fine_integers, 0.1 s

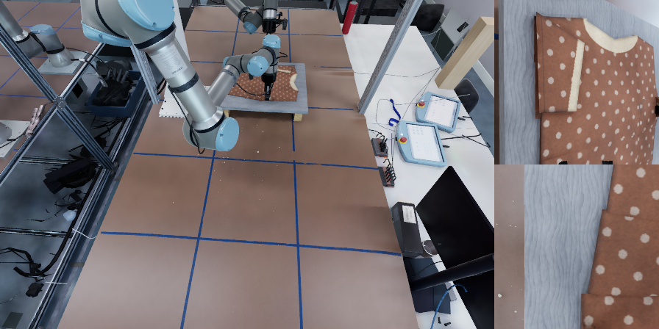R 451 -78 118, 0 0 -100, 2 100 0, 12. L 443 232 175, -1 -64 -77, -2 -76 64, 36. Camera 418 -1121 1002, -4 57 -82, 100 7 0
45099,-7829,11778,237,31411,-7,1188,44282,23161,17462,24417,-302,-94,3633

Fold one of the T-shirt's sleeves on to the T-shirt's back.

45095,-7827,11776,241,31408,0,0,44380,24576,19452,24420,-294,-74,3696
